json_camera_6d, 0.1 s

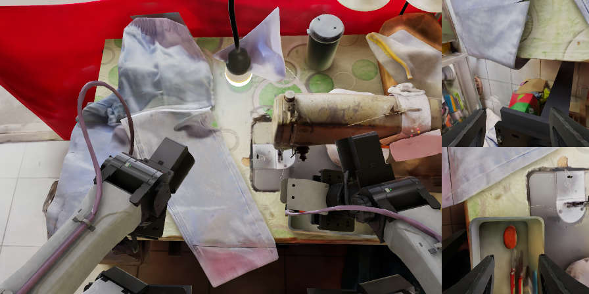R 174 104 732, -30 14 94, 8 -98 17, 33. L -173 137 710, -37 31 88, 93 22 31, 49. Camera 859, -6 -39 -92
{"right": {"position": [0.174, 0.104, 0.732], "rotation": [-0.951, -0.125, -0.281, 0.077, -0.982, 0.174], "gripper": 0.033}, "left": {"position": [-0.173, 0.137, 0.710], "rotation": [0.096, -0.924, 0.371, 0.926, 0.220, 0.308], "gripper": 0.049}}

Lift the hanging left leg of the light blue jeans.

{"right": {"position": [0.174, 0.104, 0.732], "rotation": [-0.951, -0.125, -0.282, 0.078, -0.982, 0.173], "gripper": 0.033}, "left": {"position": [-0.195, 0.119, 0.716], "rotation": [-0.055, -0.929, 0.365, 0.966, 0.043, 0.254], "gripper": 0.050}}
